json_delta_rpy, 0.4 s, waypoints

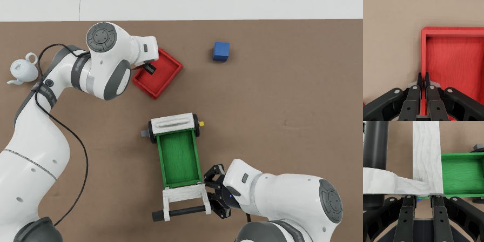R 344 -54 166, -7 57 -82, 99 12 0, 23. L 758 128 23, 16 -13 -98, -63 -78 0, 7. Camera 454 0 873, 12 0 -99, -1 -100 0

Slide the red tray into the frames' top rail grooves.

{"right": {"position": {"x": -0.5, "y": -0.4, "z": 0.0}, "rotation": {"roll": 0.0, "pitch": -0.1, "yaw": 0.0}, "grip": 0.00}, "left": {"position": {"x": 0.4, "y": -0.2, "z": 32.1}, "rotation": {"roll": 0.0, "pitch": 0.1, "yaw": 0.0}, "grip": 0.00}}
